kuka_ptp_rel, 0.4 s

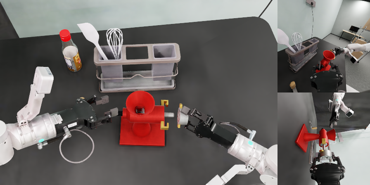R joints -1 45 -31 -89 -61 -26 -28, 419 -122 115, 63 78 3, 1 -5 100, 46. L joints -21 54 38 -97 -57 16 -38, 439 77 183, 34 -91 -23, -87 -40 30, 44. Camera 100 42 841, 49 -6 -87, -13 -99 0

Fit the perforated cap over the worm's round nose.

R: PTP_REL {A1 0.83, A2 0.22, A3 -0.31, A4 0.31, A5 -0.63, A6 -0.17, A7 1.02}
R: GRIP(0.0)
L: PTP_REL {A1 0.85, A2 0.46, A3 -0.18, A4 0.74, A5 0.89, A6 -1.53, A7 0.94}
L: GRIP(44.2)
